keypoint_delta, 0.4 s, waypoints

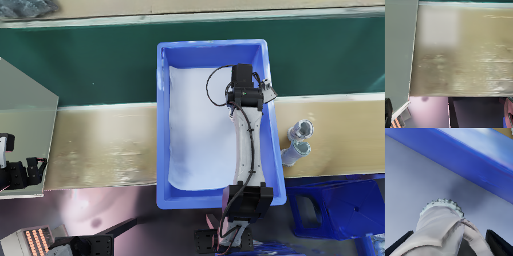R 187 796 272, 32 92 21, 52 1 -85, 60. L -445 651 70, -2 89 46, 100 -2 7, 98. Camera 965, 0 97 25, 100 0 0

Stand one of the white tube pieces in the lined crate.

R498530507525501461481499530 L500500500500499500500499500
